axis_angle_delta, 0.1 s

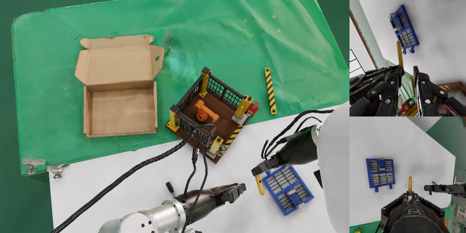R 249 -77 113, -10 44 -89, -21 86 45, 14. L 209 -6 128, 20 -80 -57, 20 60 -77, 19. Camera 148 184 988, 33 -5 -94, -15 -99 0

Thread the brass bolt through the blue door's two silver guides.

right position: 0.2 -2.1 -0.6; rotation: -0.93 0.12 0.35 8.5; gripper: 0.0
left position: -0.8 -1.4 -0.9; rotation: 0.13 -0.26 -0.96 3.7; gripper: 0.2
